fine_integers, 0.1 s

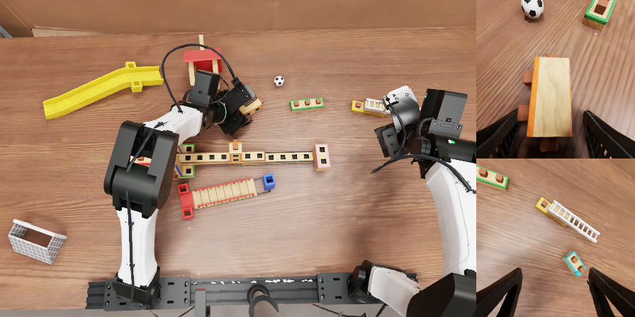R 342 -336 171, 56 -15 -82, 25 -91 34, 64. L 474 13 14, 33 -62 -71, -87 -49 2, 62. Camera 27 32 872, 34 0 -94, -2 -100 -1
34180,-33625,17142,27238,5045,8001,6398,47361,1300,1372,22436,-12925,9032,6197

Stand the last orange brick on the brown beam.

34180,-33625,17146,27237,5045,8002,6492,48322,1165,1867,22602,-12804,9265,6226
